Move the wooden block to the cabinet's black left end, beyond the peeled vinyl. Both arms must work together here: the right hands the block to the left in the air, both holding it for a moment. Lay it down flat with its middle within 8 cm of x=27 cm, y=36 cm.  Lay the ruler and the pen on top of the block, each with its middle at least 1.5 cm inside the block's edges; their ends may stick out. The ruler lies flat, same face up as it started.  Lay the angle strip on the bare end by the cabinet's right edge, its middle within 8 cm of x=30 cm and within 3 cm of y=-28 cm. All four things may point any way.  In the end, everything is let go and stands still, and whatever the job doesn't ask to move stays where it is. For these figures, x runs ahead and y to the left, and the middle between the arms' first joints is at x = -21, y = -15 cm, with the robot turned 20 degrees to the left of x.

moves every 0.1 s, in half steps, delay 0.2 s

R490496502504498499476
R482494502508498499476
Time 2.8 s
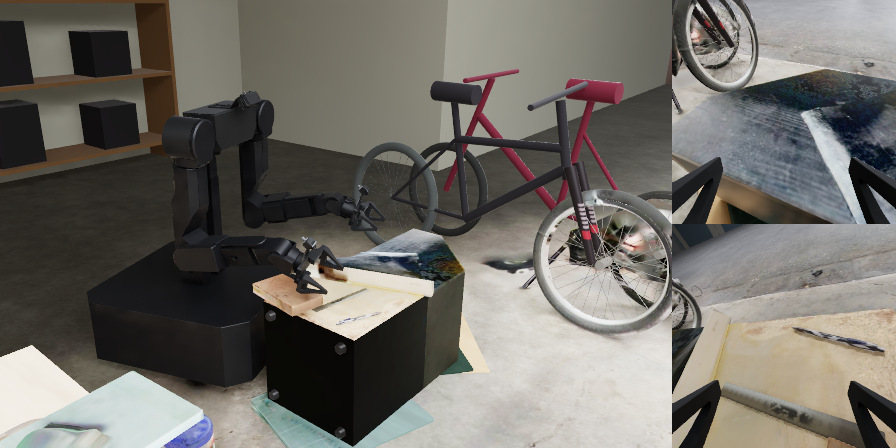C522 R503699627588535468456532416099e389699669 L542697737589535470467501406100e432697786

R457484505518496496486
R437476504524494491500e436492489
R423472500524496491500e422488486
R420472497523494494500
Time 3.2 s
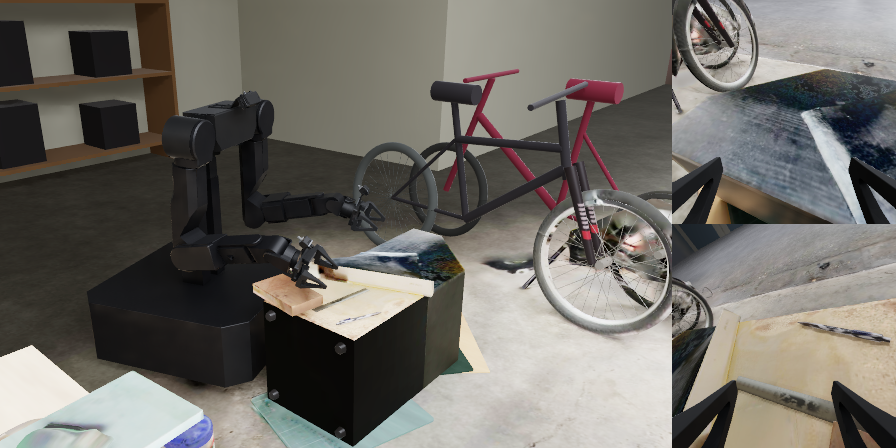C522 R499697630590536474460542419074e386699669 L542697737589535470467501406100e432697786

R436474500519496493500
R434482499519496493500
R427488505524492491500
R430496495518496496500
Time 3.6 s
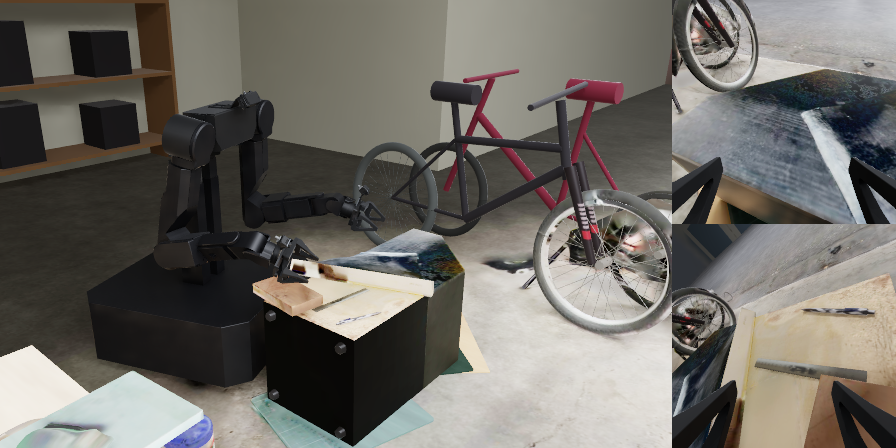C522 R487693631593534485466559426074e373697669 L542697737589535470467501406100e432697786

R431504497518496498500
R431502504523494492500
R429512498518496498500e429468502
R427518497521496499500e429464502
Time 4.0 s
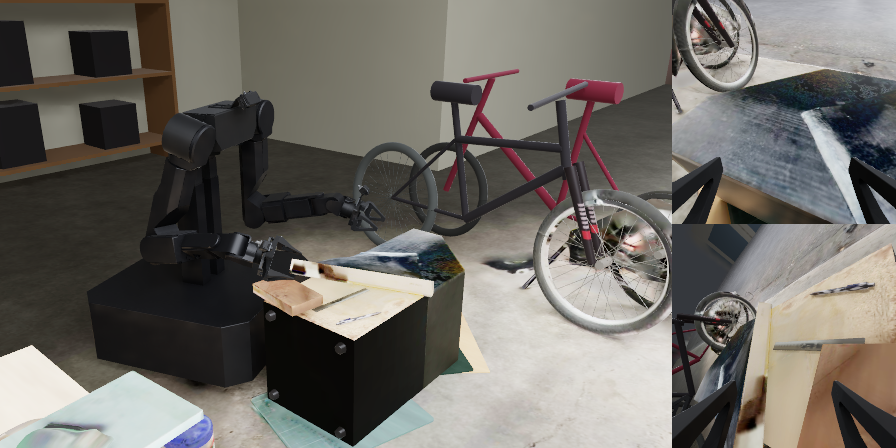C522 R475691634595529495474573437074e362693671 L542697737589535470467501406100e432697786

R429510502525492493500
R431520497521496499500
R429524498521496499500
R426520501526494495500
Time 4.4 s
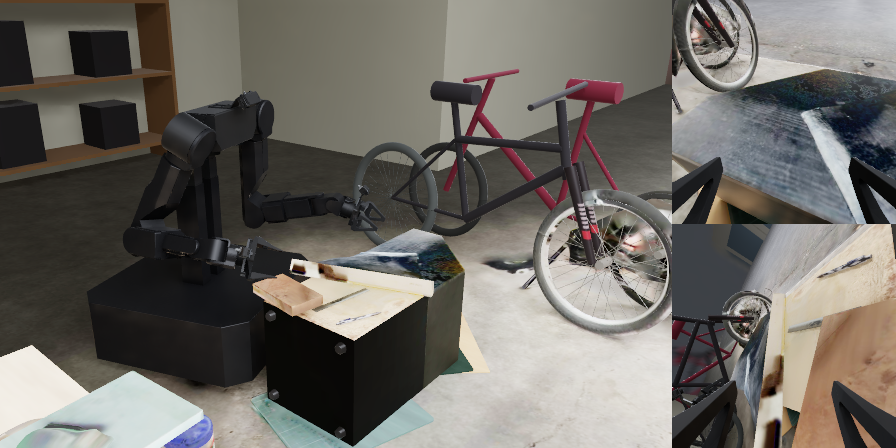C522 R460691636597524505482585450074e348685674 L542697737589535470467501406100e432697786

R427528497522496501500
R428534496525496499500
R427532499530494495500
R441538496522496503500
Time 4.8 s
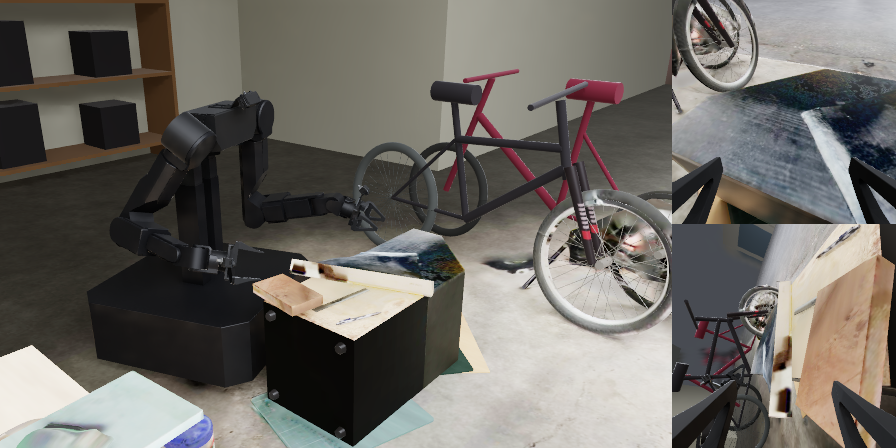C522 R450692638598516513490592463074e339679676 L542697737589535470467501406100e432697786

R455554493522496503500
R468550495525494493500
R471558491523496498500
R485554493519498500500
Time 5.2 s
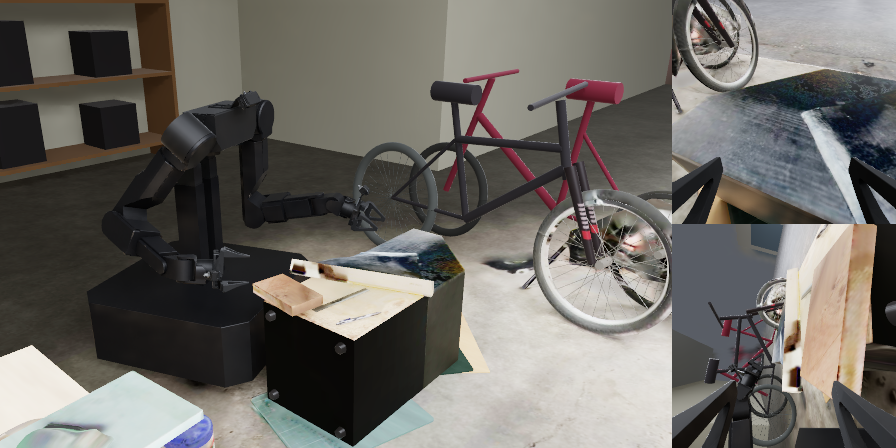C522 R440699639597508522496598481074e335675675 L542697737589535470467501406100e432697786

R496542495515498499500
R502536493512498498500
R503526490509498497500
R501524491508498497500
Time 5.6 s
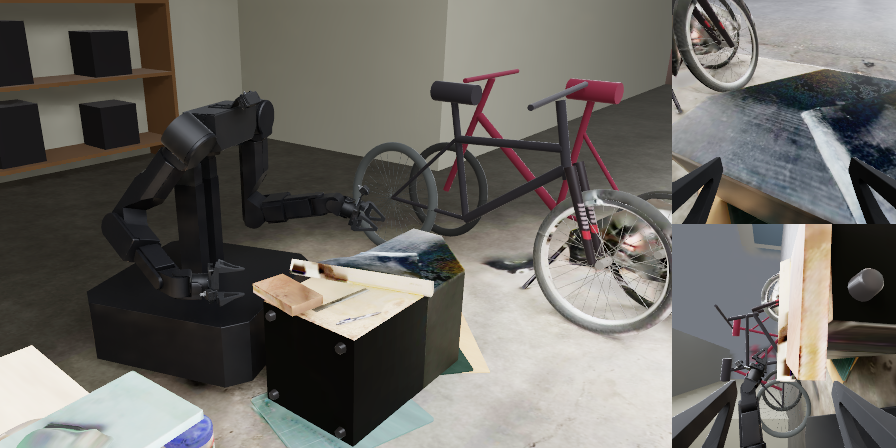C522 R437707639597505524497600492074e335676674 L542697737589535470467501406100e432697786

R501518491506498498500
R503518490506500498500
R503516490508500497500
R504518492508500497500
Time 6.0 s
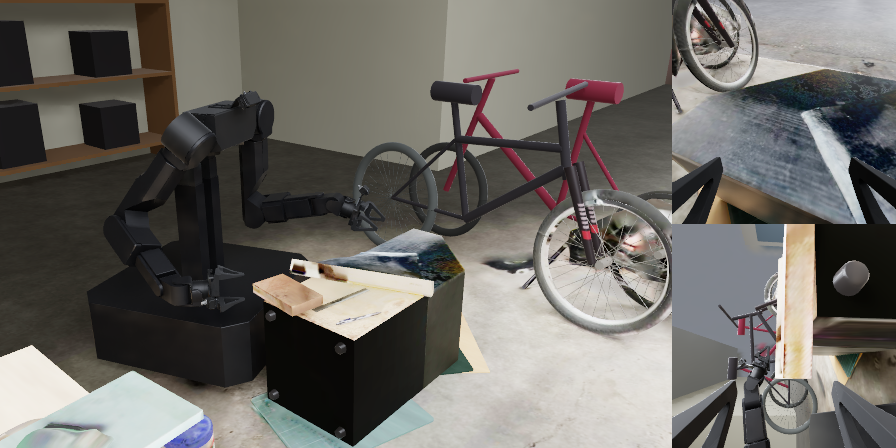C522 R437710639597503526498600496074e337678673 L542697737589535470467501406100e432697786

R504514492
R503508490
R504502492
R504500492
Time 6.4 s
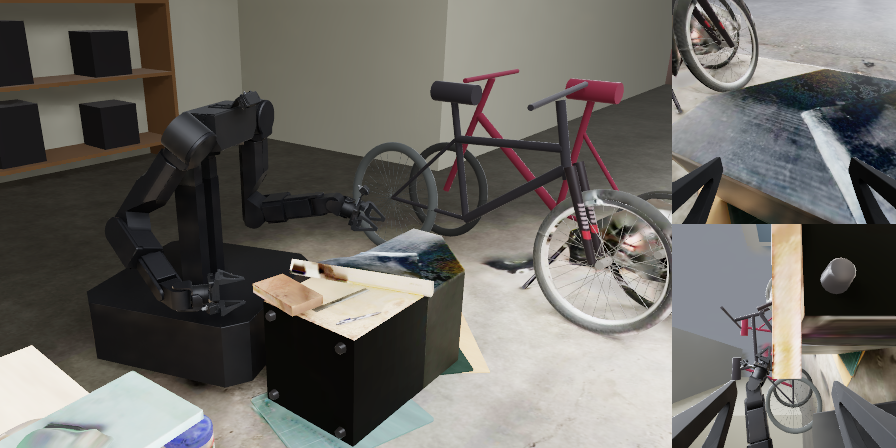C522 R437713639597501526499600500074e338679672 L542697737589535470467501406100e432697786

R504500492
R504500492
R502500495
hold
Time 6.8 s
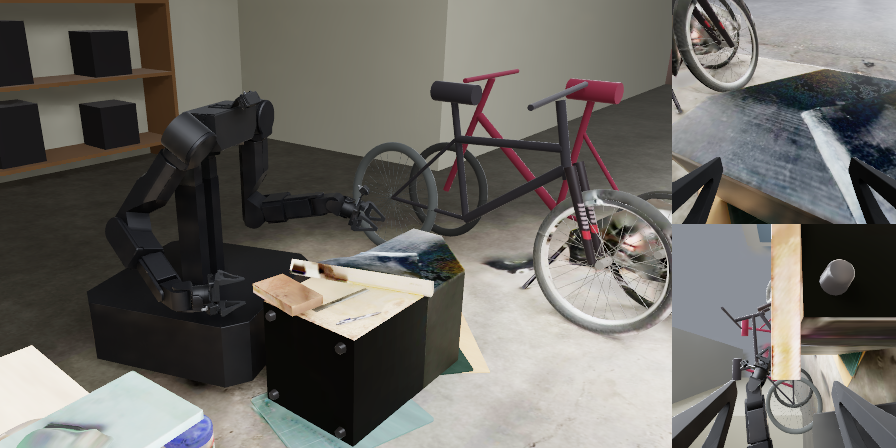C522 R437713639597501526499600500074e339679672 L542697737589535470467501406100e432697786

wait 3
R506498500
R514500503
R531498508
R543498514
R550498520
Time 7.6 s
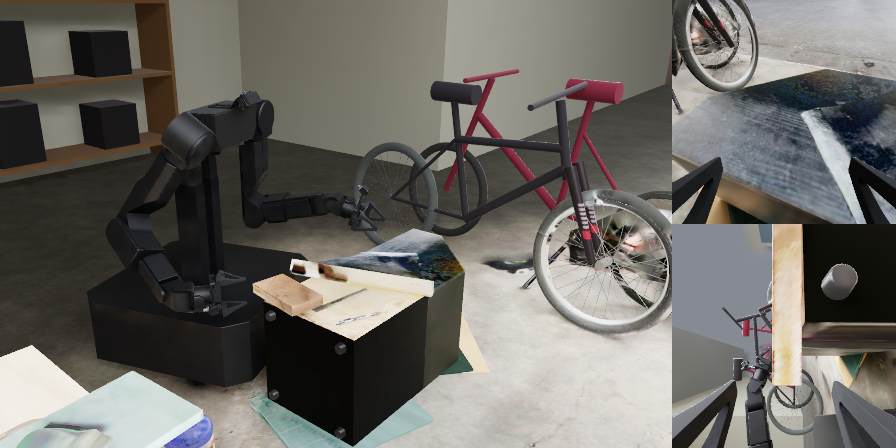C522 R439713638597500525500600500074e340680671 L542697737589535470467501406100e432697786

R548496521
R540494522
R533494520
R527496516
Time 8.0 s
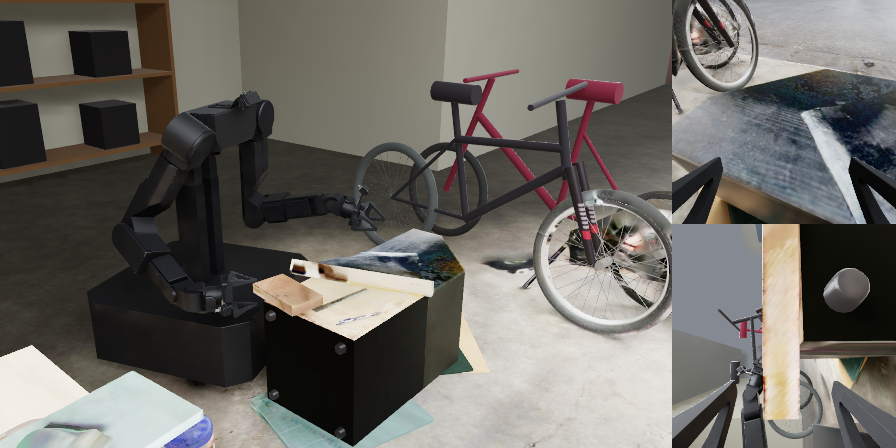C522 R447714640597501526499600500074e344683670 L542697737589535470467501406100e432697786

R525496516
R523496515
R518496515
R513496512
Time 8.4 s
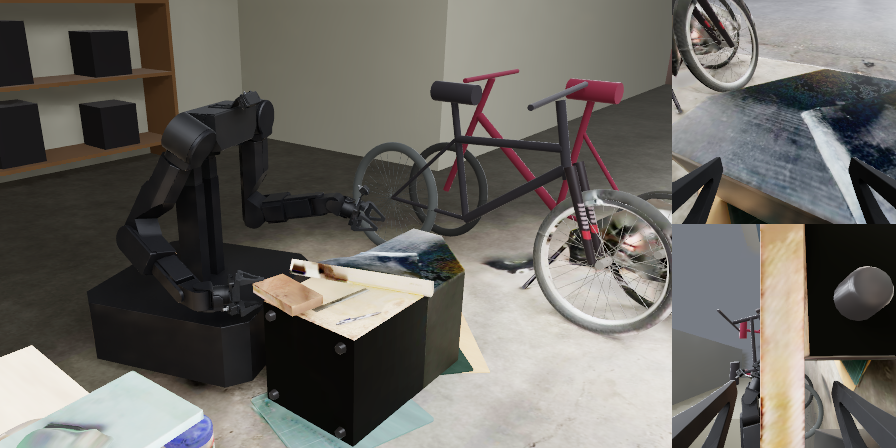C522 R452714641597501526499600500074e347685670 L542697737589535470467501406100e432697786

R514496514
R518496515
R516496515
R510494511
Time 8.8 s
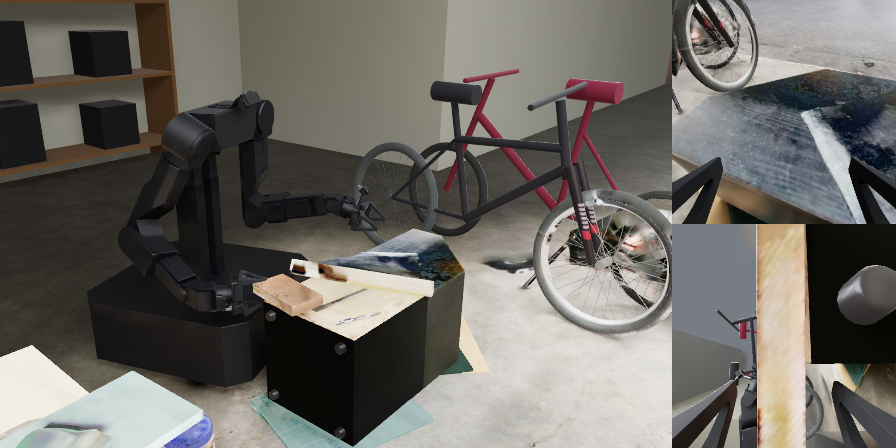C522 R454714641597501526499600500074e348686670 L542697737589535470467501406100e432697786

R506496511
R503496509
R503496509
R503496509
R503498508
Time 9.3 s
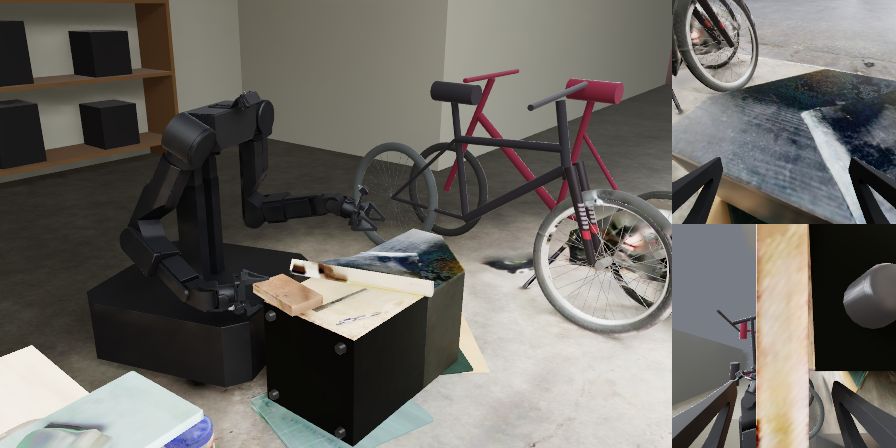C522 R455714642597501526499600500074e349686671 L542697737589535470467501406100e432697786

hold
hold
hold
hold
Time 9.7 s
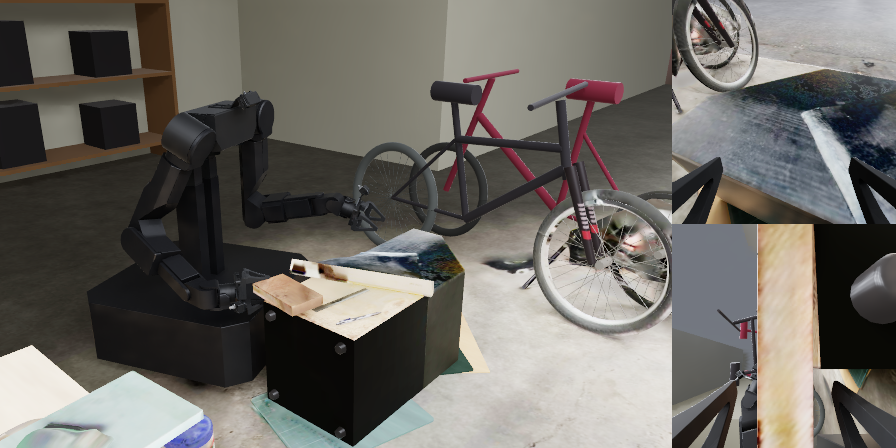C522 R455713643597501526499600500074e349687672 L542697737589535470467501406100e432697786

R500500500500500500460
R500500500500500500460
R500500500500498500460
R500500500500500500460
R499500498500500500470
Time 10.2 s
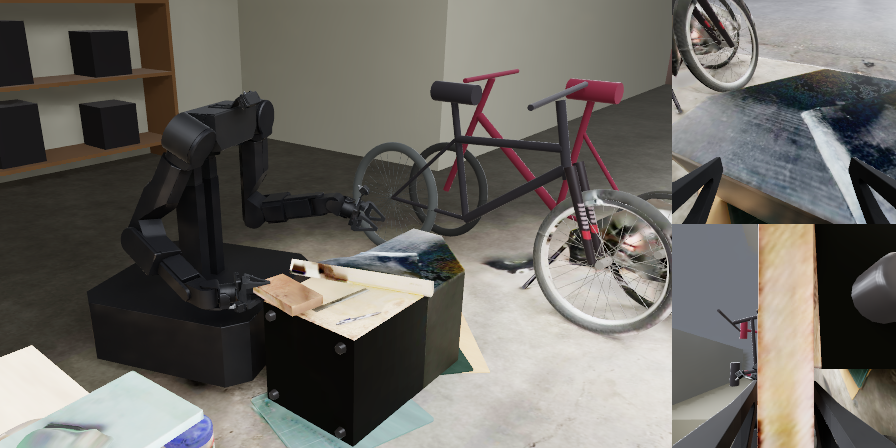C522 R456713643597501526499600500035e349687672 L542697737589535470467501406100e432697786

R500500500500500500470
R500500500500500500470
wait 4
R500494500 L497498497496502501471
R500486500 L496496495493502505471
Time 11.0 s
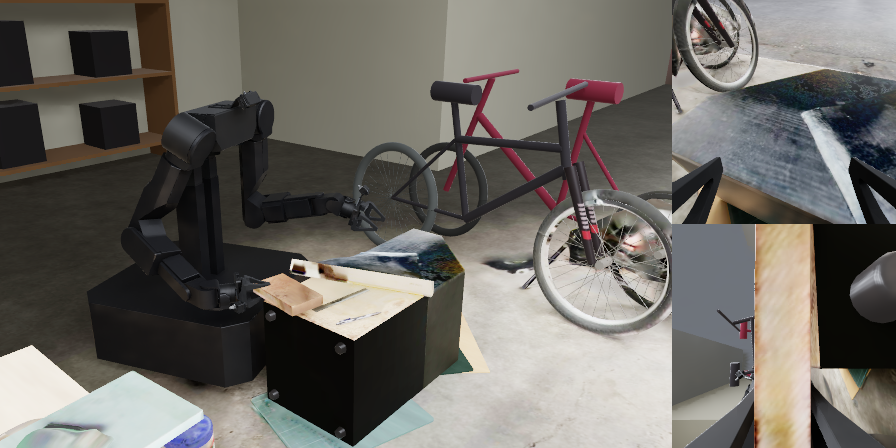C522 R456713643597501526499600500031e349687672 L542697737589535470467501406100e432697786

R508464504 L491490493486504509483
R513446506499498498490 L487482488481506511500
R520428514496496495490 L485474488479506512500
R528414520495494493490 L484472486475506513500
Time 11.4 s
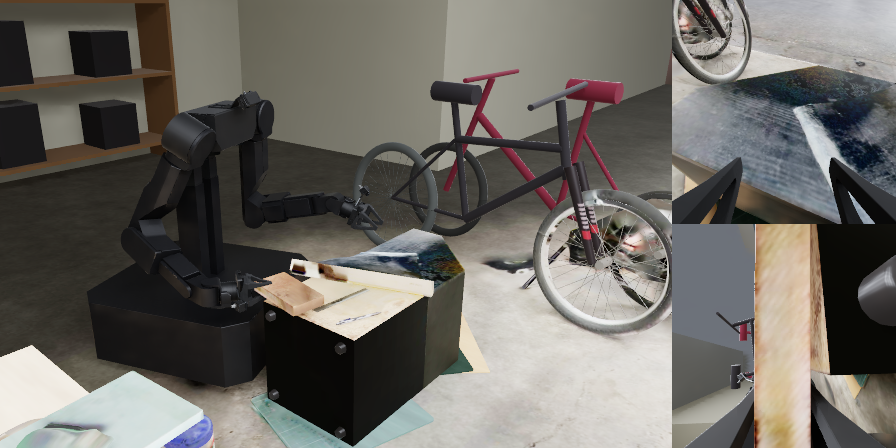C522 R457712643597503526497600502031e349686672 L541698735586538465465492407069e432697786

R528420520493494492490 L487476488480504509500
R533420522493494492490 L487476488480504509500
R542422523495494493490 L486478484477504513500
R549414525494492489490 L487474488480504509500
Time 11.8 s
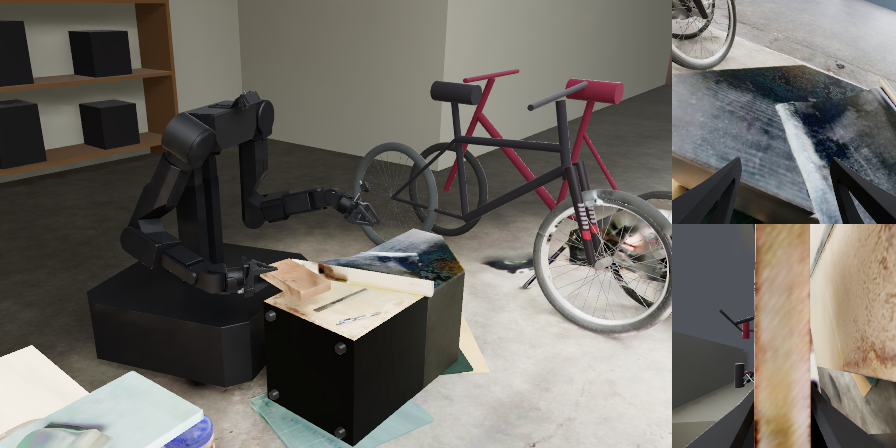C522 R461702646596503527496600503031e349687672 L537695733580541455463475411070e431698785

R557416528493492488490 L486474484478506510500
R559428534494494489490 L486474486476506511500
R553440534495494491490 L491476486478504510500
R557448539496494489490 L491480486480502509500
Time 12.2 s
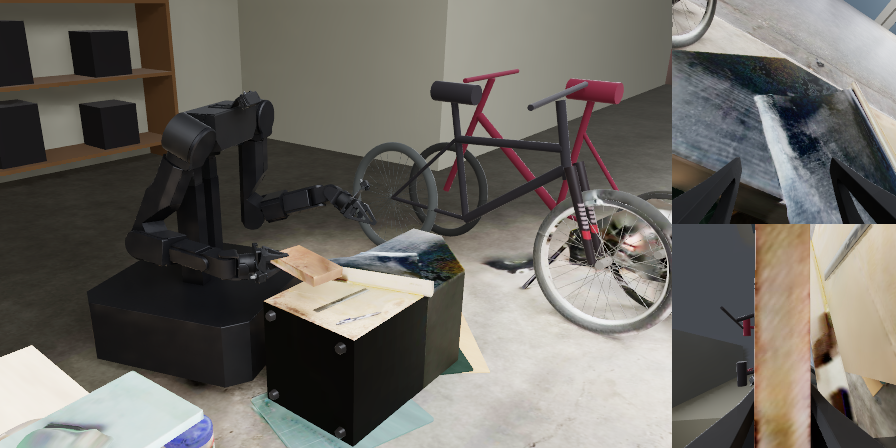C522 R470693651595504531495600502031e354689670 L534693729573541445462459417070e430698784

R561458546496494489490 L488480483478504510500
R564466547498494490490 L488480483478504510500
R562472548501494491490 L486484486478504510500
R563480545500496494490 L486484484477506513500e497500497
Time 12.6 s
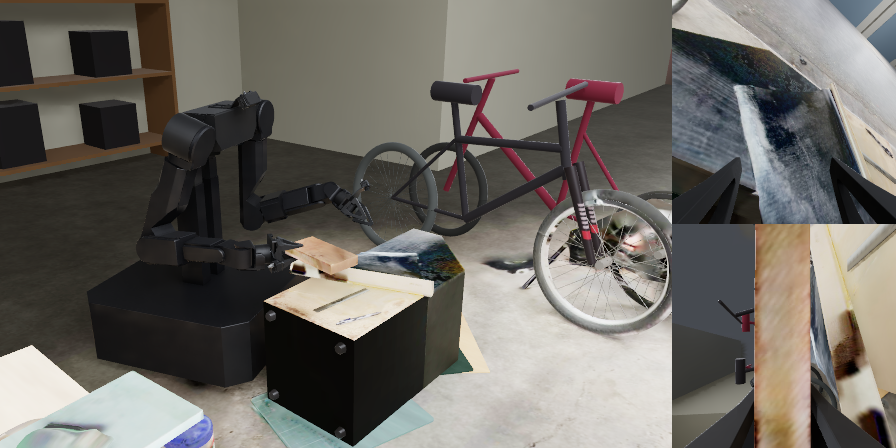C522 R480688658594504534496600500031e363693670 L531691726567540437463444426070e429698781

R564484547501496496490 L486488484479504512500e498500501
R565482549502494493490e558516490 L484490485481506511500
R566480548500494494490e560514483 L479490482479508512500
R562484548498492494490 L482492485481506511500
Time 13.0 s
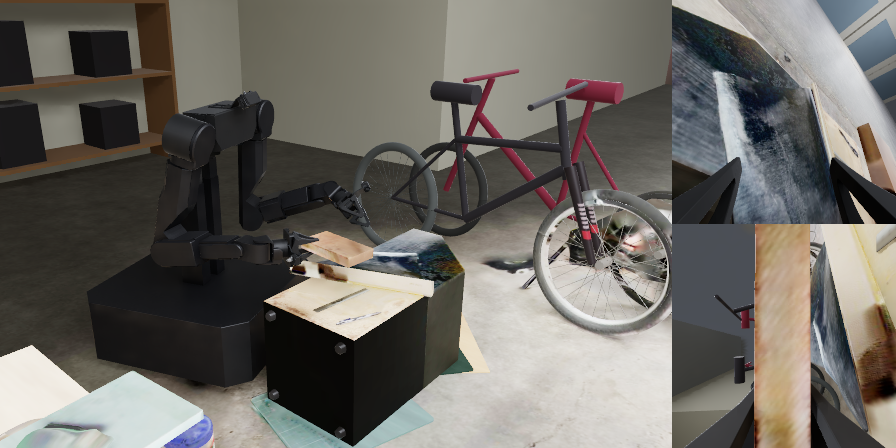C522 R492687667593503536496600500031e373697671 L528689723561535429467430437070e428699780

R561484544498494494490 L478494480476506517500
R563482545500496494490 L473496478471508521500
R545480535502496495490e542504481 L483498487481504513500e491498505
R529480521502496495490e528502471 L481504490481502513500e490498512
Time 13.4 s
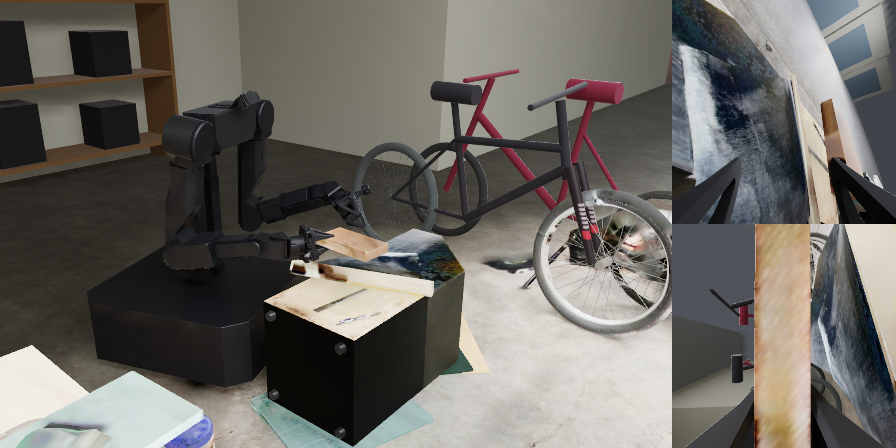C522 R503687675592503539497600499031e383699669 L524687719553529420471417452070e428699778

R518484515498494494490 L469502479476510517500
R514488503 L468504477474510522500
R509484501498500494490 L472502476472510523500
R504482499498500494490e504498471 L481506483482504515500e491498503
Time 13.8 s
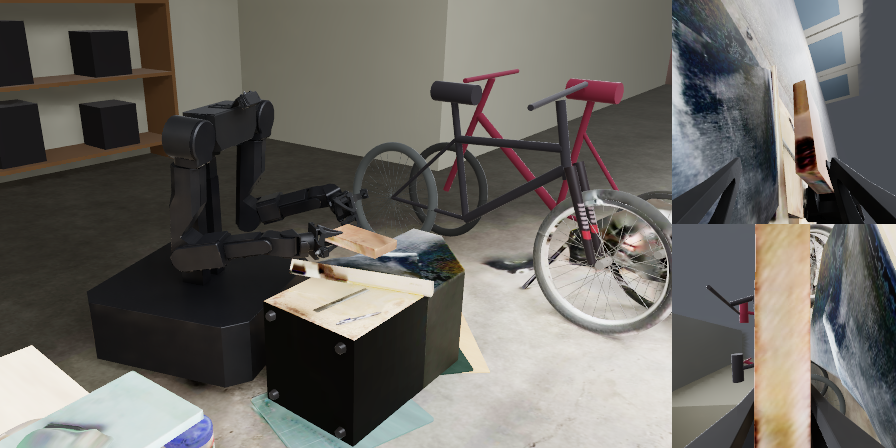C522 R509687680591503541496600501031e388699667 L519685715545518413480407470070e425699778

R504482499498500494490e503498467 L485512488486502514500e492498513
R502482499498496494490 L476512485484510514500
R504480494500498494490 L480512486485508516500
R502482495500500494490 L488512491491504512500
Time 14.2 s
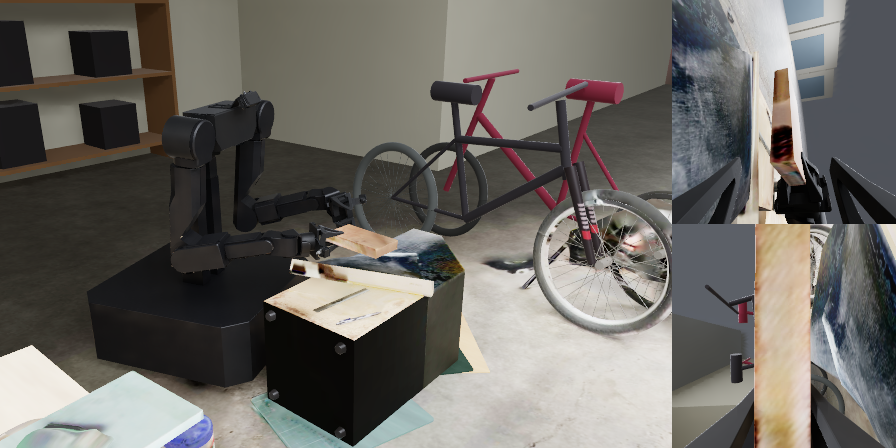C522 R509688681592503540496600500031e389699665 L516684712541509409487402484070e424699777

R501488496 L489508493491502510500e497498516
R499494496e498498477 L485506488487504511500e496498518
R499494498e498498477 L480514486491508512500
R499496503 L487514494495504510500
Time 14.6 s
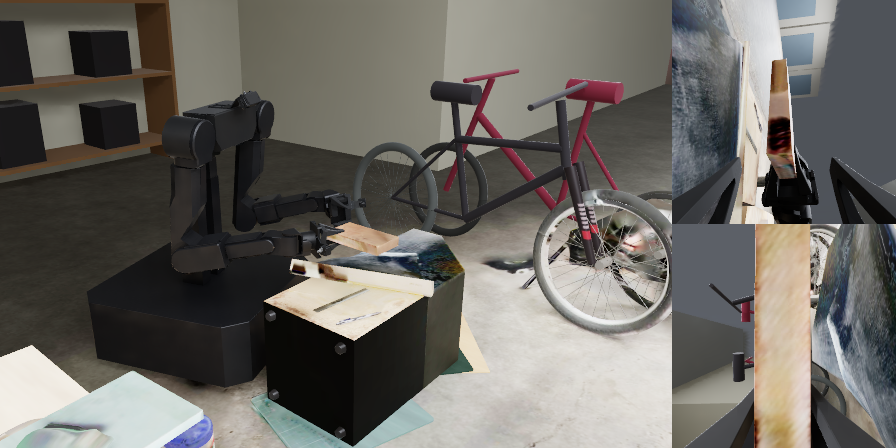C522 R510686680592501540499600501031e389699664 L514683710539503408493401493070e423699777

R499494504 L490510495495504508500
R501496504 L489508493492504507500e497498516
R501498504 L492512496496502506500e500498517
L490518497
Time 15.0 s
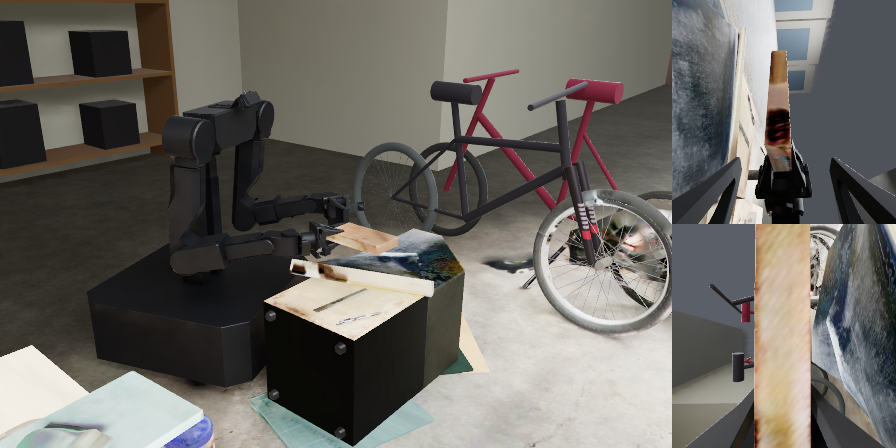C522 R509685679591501540499600499031e389699661 L513683709536500407497400499070e423699778

L497514503
L496510501
L498510501
L498508501
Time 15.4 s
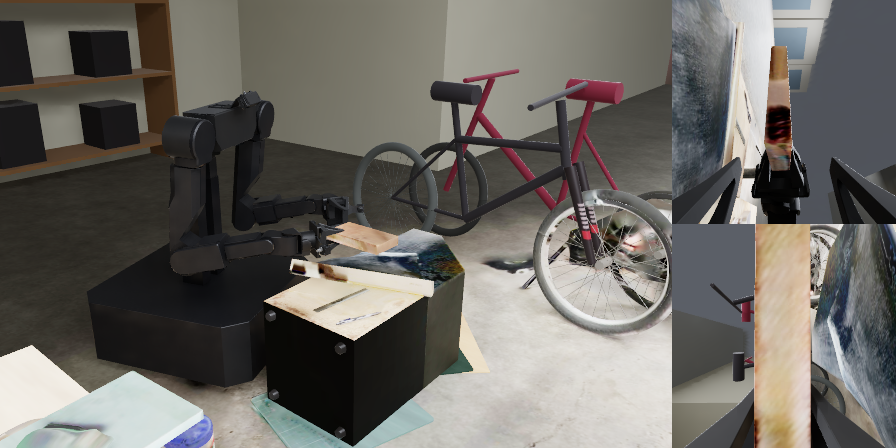C522 R509685680591501540499600499031e389699661 L512683708535499406499400501070e423699779

L498506501
hold
hold
hold
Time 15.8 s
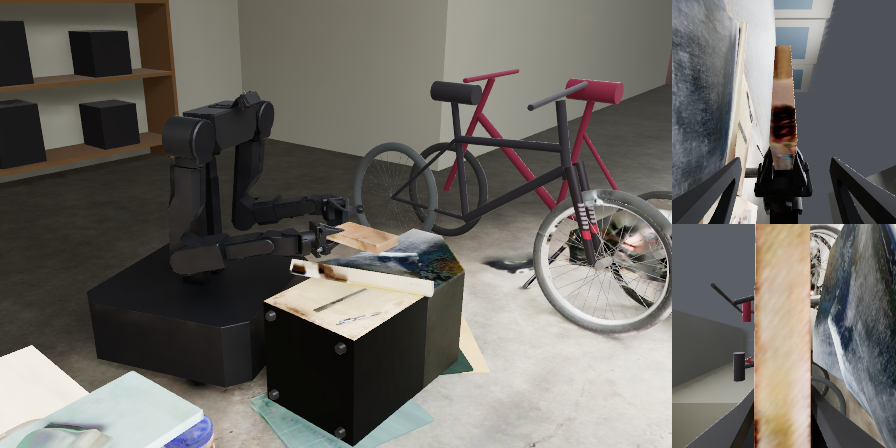C522 R509685680591501540499600499031e389699661 L512684708535500406499400500070e423698779

hold
L504500492
L507500483
L512498462
L516494450e532504484
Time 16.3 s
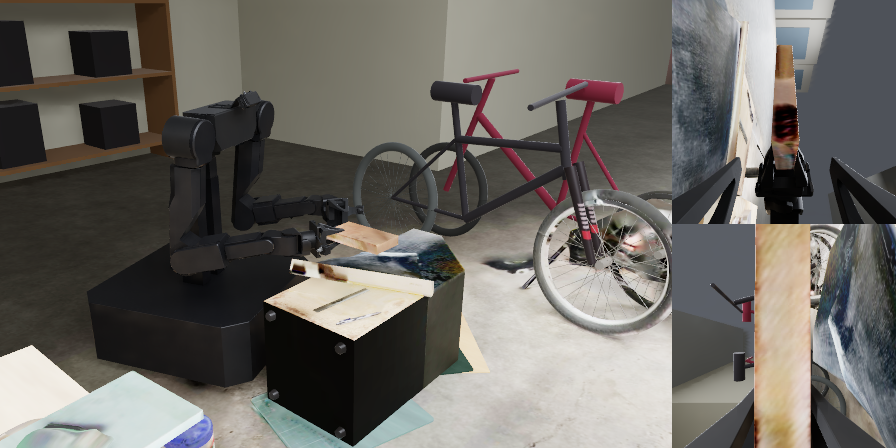C522 R509685680591501540499600499031e389699661 L511685708535500406500400500070e423698779

L515486454e537504491
L509488461497504497500
L513492470
L513492470
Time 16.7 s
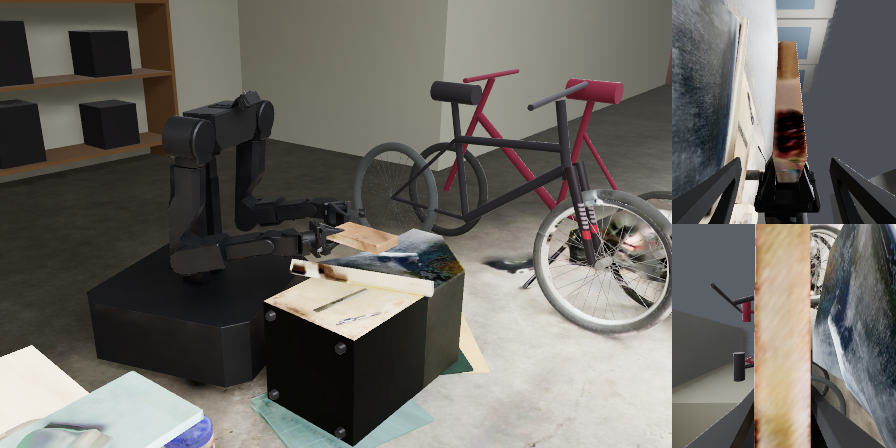C522 R509685680591501540499600499031e389699661 L513686700535501406500400499070e427699778

L511488473e528500496
L510490475e526500501
L505488479
L512490487
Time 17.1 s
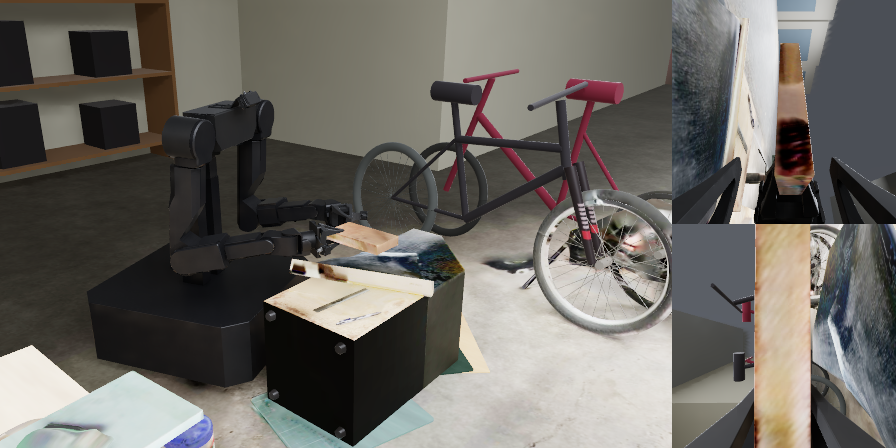C522 R509685680591501540499600500031e389699661 L514687696535501406500400499070e429699777

L512490485
L510490481
L509488484e522500503
L507488489e520498508
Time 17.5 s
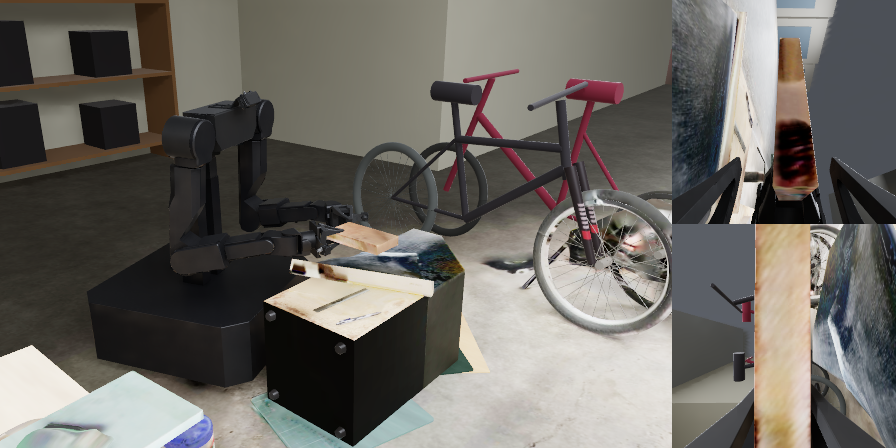C522 R509685680591501540499600500031e389699661 L515687694535501406501400499070e432699777

L502488495
L509490501
L506488498
L508488497
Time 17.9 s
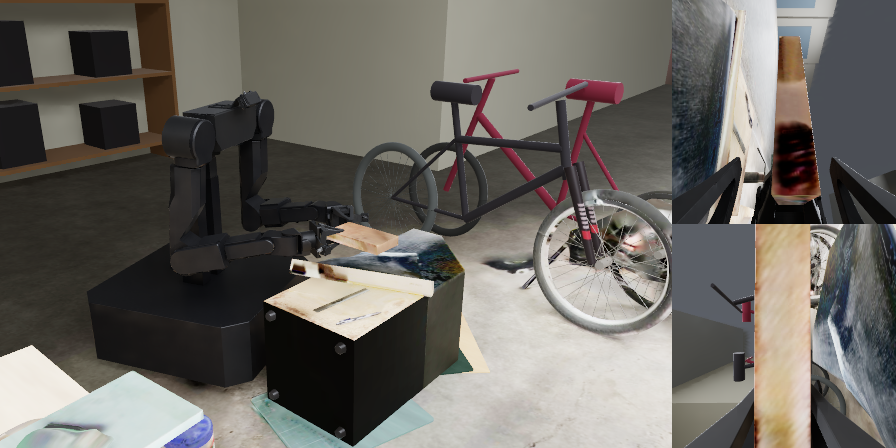C522 R509685680591501540499600500031e389699661 L515687692535501406500400499070e433699778

L506490498
L504494499
hold
hold
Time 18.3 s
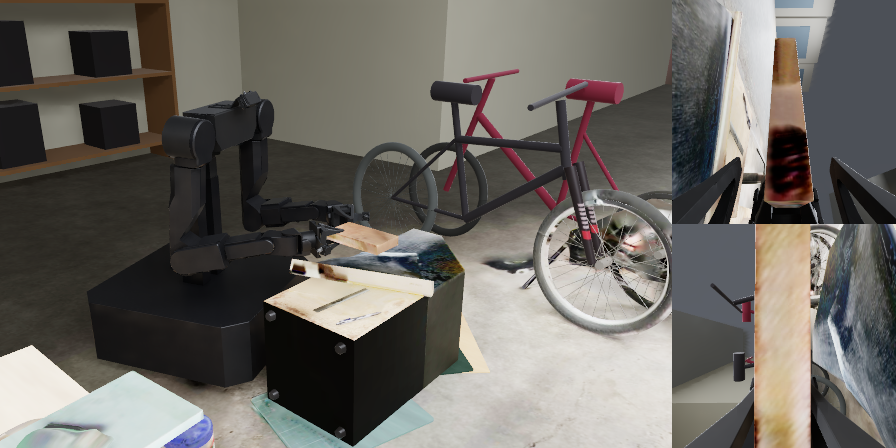C522 R509685680591501540499600500031e389699661 L516685692535500406499400500070e434699777

hold
L500500500500502500460
L500500500500502500460
L502500499500500500460
L500500500500500500464
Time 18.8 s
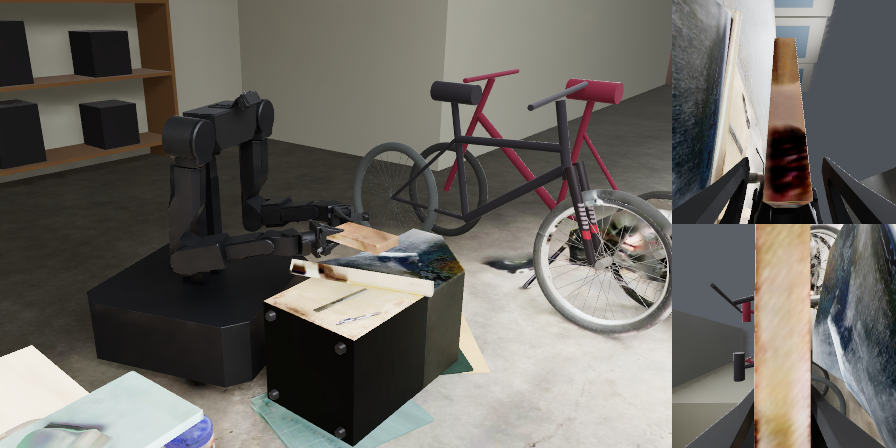C522 R509685680591501540499600500031e389699661 L516685692534500406500400500047e434699777

L500500500500500500470
L500500500500500500470
L500500500500500500470
hold
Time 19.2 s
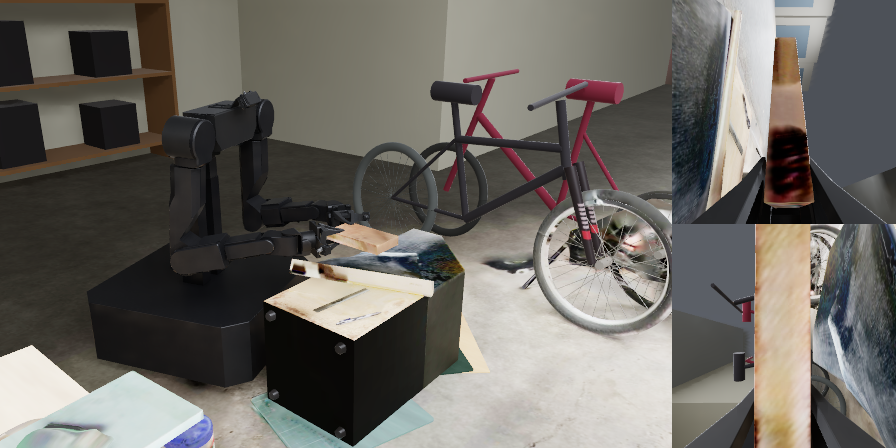C522 R509685680591501540499600500031e389699661 L516685692534500406500400500031e434699777

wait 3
R500500500500500500528
R500500500500500500528
R500500500500500500526
R498506501501500502507 L498490501
R498508501 L498486501
R498508501 L498486501
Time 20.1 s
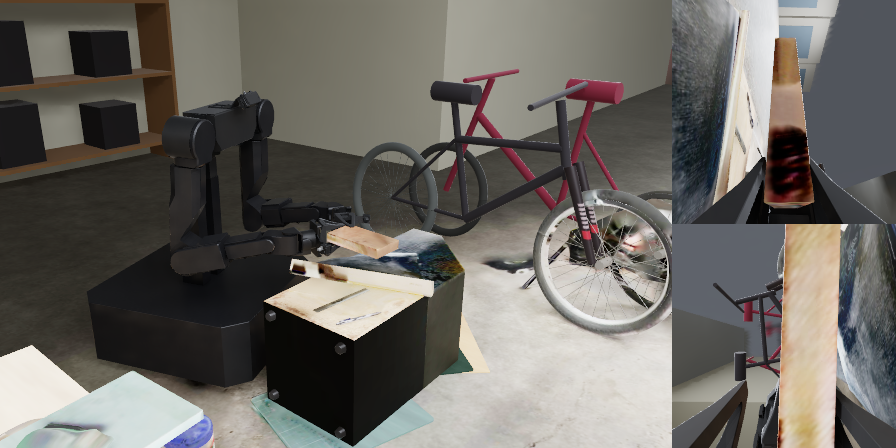C522 R510684680591500540501600499057e390699661 L516688692534502406502400499031e434699777

R498508501 L498486501
R486508497 L498488501
R475508490 L500492500
R451508477
R431514463495500504500
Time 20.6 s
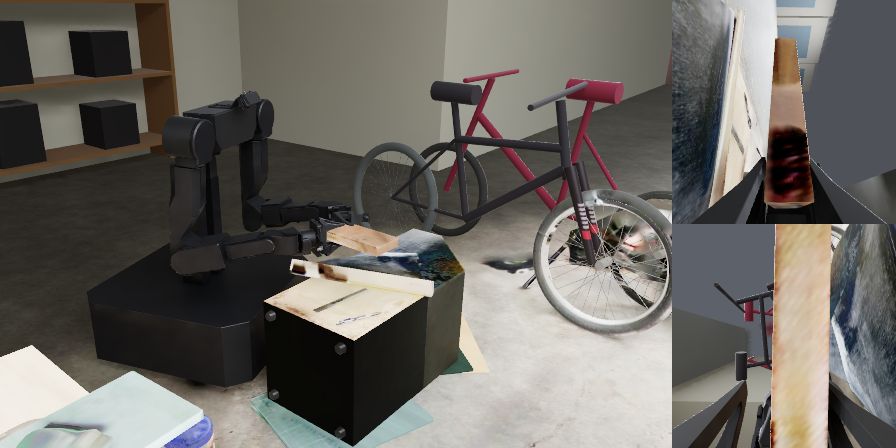C522 R509683680591499541501600501058e387698661 L516686692534501406501400500031e434699777

R434518452485496505500
R448514451480492503500 Le509498512
R475508454473486501491 Le509498514
R491512457468484501491
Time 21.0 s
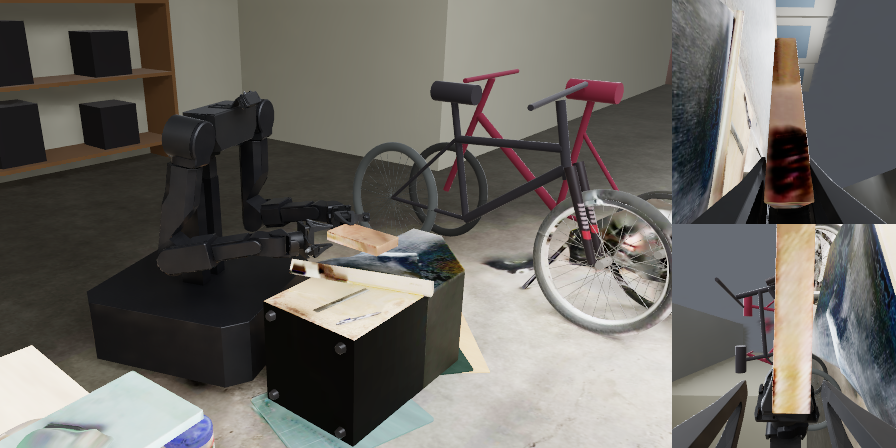C522 R500684676590501544501600497058e381697657 L516686692535501406500400500031e434699778

R504508454464482500495 L499500498
R513508455461482499500 L501502504498498501490
R512518457460482502500 L506510511499492503490
R512522457461482504500 L506516517499488503490
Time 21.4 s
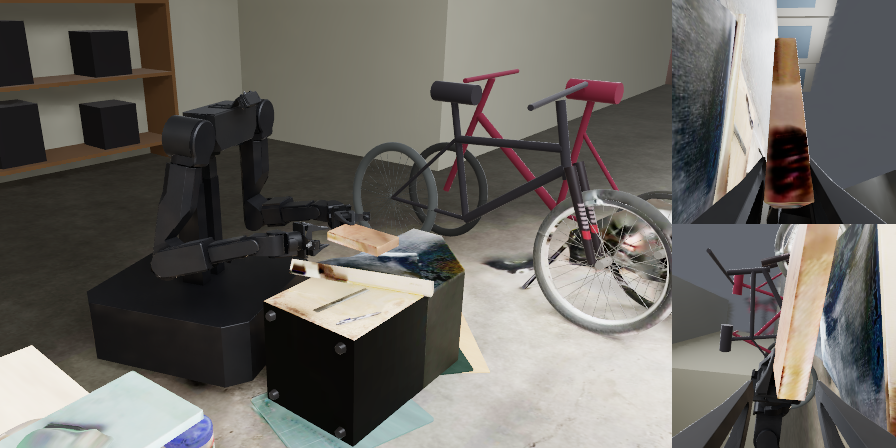C522 R498682669583509555506597476048e382693642 L516686693534501406499400499031e435699780

R511518455463482503500 L505522519499488503490
R513516453463482503500 L507524521501488504490
R512518451463482503500 L507528519501486504490
R512516451462482501500 L509526518499486504490
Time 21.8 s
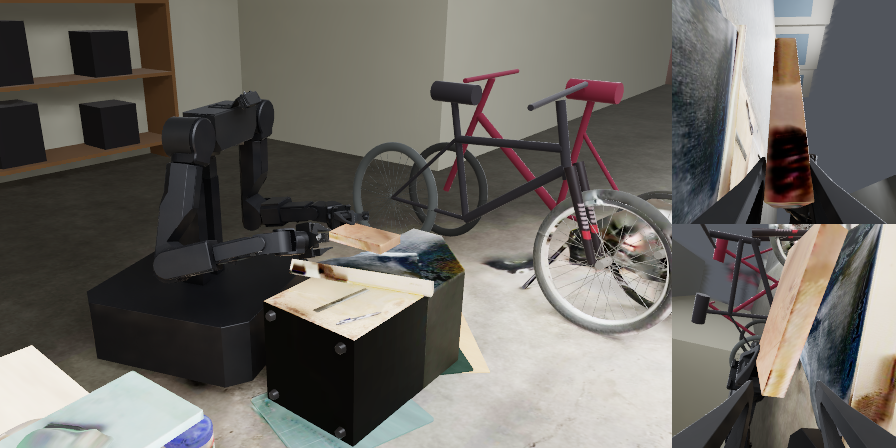C522 R500683664575520563511590458048e387688630 L517687696539500408498400499031e433699780

R511520449462484501500 L505526513500490506490e488498507
R510522452463484503500 L506528511500492506490e493498511
R510528452463484503500 L502520506
R510528452463482503500 L499518503
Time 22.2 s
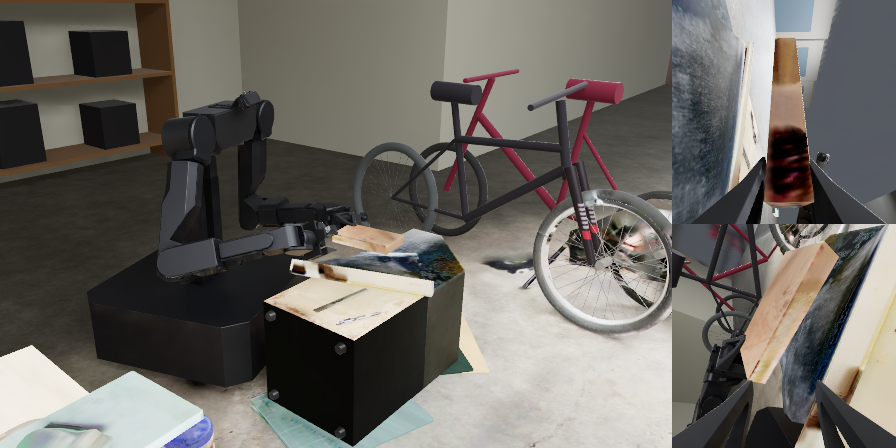C522 R502684659566534567520578441048e393682619 L518689699546500411499400499031e430699781

R510534452463484503500 L499518503
R510534452463484503500 L499518503
R508536452463484503500 L499518503
R509534450463486503500 L498514501
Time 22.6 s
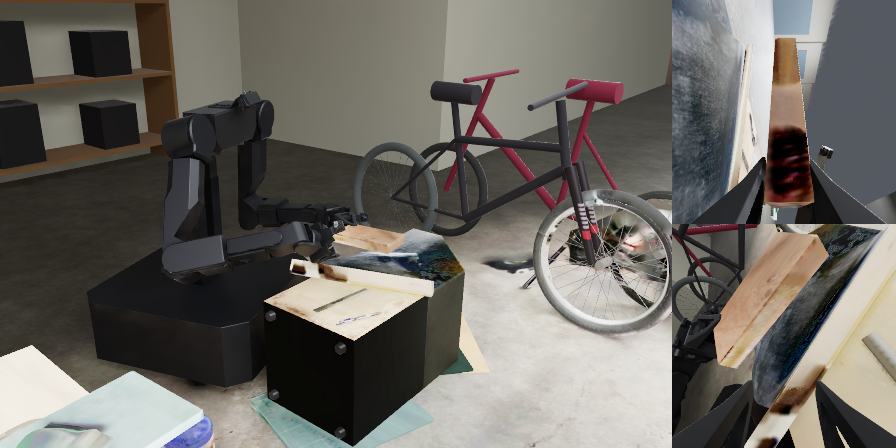C522 R503687654557548567532562428048e399676611 L519689699547499412499400500031e430699781

R508534450463486503500 L498508501
R508534450463484503500
R507532449463484503500
R508532446463484503500
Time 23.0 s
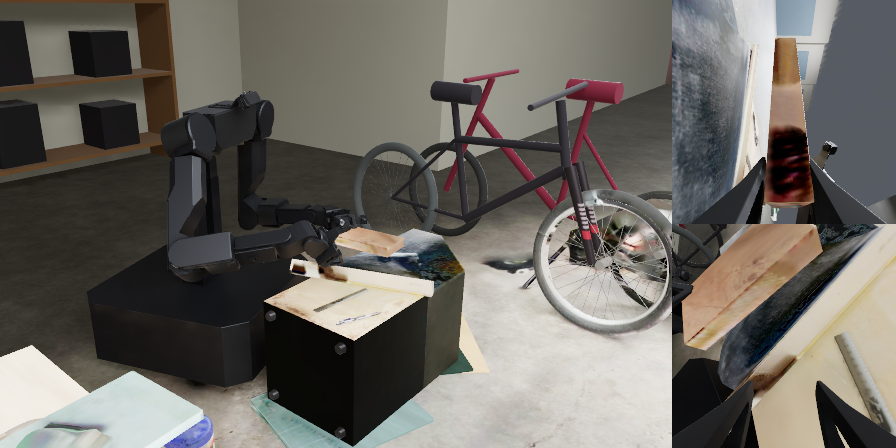C522 R505691649549562561543543421048e405671606 L518691699547500412501400500031e430698781

R506530447465484502500
R509530448465486502500
R505530449465488502500 Le506498511
R504526452469490503500 Le506498511
